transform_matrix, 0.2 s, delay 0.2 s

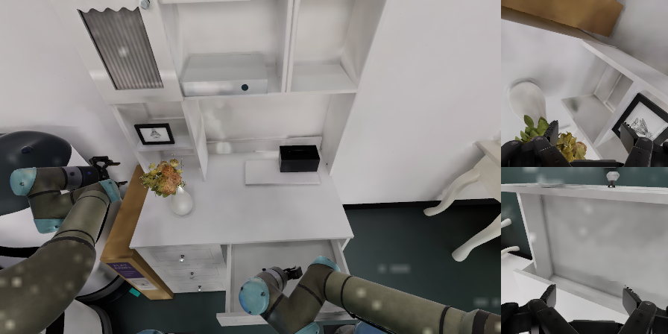R 229 -98 119, 46 -36 -81, 1 92 -40, 84. L 575 525 307, 67 -41 -63, 75 34 57, 78. Camera -75 13 988, 69 -1 -72, -4 -100 -2
right matrix: -0.887 0.008 0.462 0.229 -0.178 0.917 -0.357 -0.098 -0.426 -0.399 -0.812 0.119; gripper: 0.084
left matrix: 0.024 0.746 0.665 0.575 0.848 0.337 -0.408 0.525 -0.529 0.574 -0.625 0.307; gripper: 0.078

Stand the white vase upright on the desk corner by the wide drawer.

right matrix: -0.891 0.012 0.453 0.386 -0.126 0.954 -0.273 -0.096 -0.436 -0.300 -0.849 0.145
left matrix: -0.049 0.696 0.716 0.513 0.542 0.621 -0.567 0.492 -0.839 0.360 -0.408 0.246; gripper: 0.079
